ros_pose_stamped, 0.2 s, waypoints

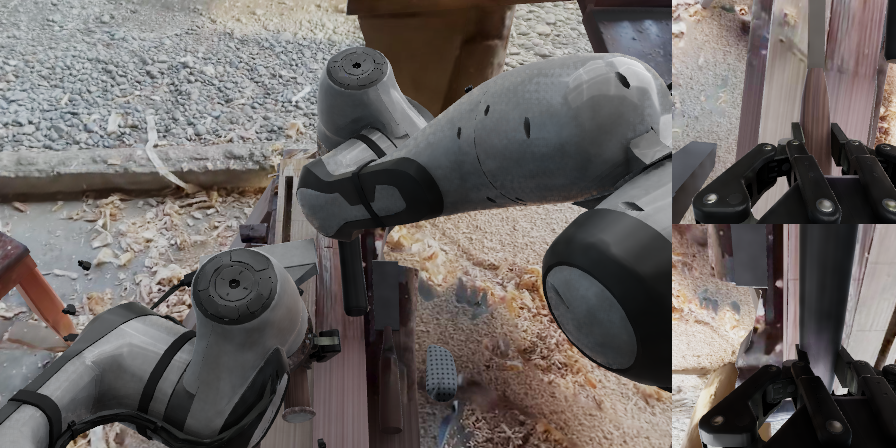R 523 -9 151, 22 3 -97, -2 100 3, 29. L 239 55 174, 25 -8 -96, 12 -99 11, 29. Camera -113 -6 945, 60 1 -80, 2 -100 0
right_pose: {position: {x: 0.5234, y: -0.0090, z: 0.1508}, orientation: {x: -0.007, y: 0.993, z: 0.015, w: 0.113}}
right_gripper: {position: 0.0295}
left_pose: {position: {x: 0.2388, y: 0.0547, z: 0.1742}, orientation: {x: 0.989, y: 0.066, z: 0.124, w: 0.047}}
left_gripper: {position: 0.0292}

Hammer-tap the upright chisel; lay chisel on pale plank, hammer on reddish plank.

right_pose: {position: {x: 0.5420, y: -0.0003, z: 0.1505}, orientation: {x: -0.006, y: 0.991, z: 0.026, w: 0.135}}
right_gripper: {position: 0.0000}
left_pose: {position: {x: 0.2321, y: 0.0664, z: 0.1487}, orientation: {x: 0.988, y: 0.035, z: 0.152, w: -0.007}}
left_gripper: {position: 0.0003}
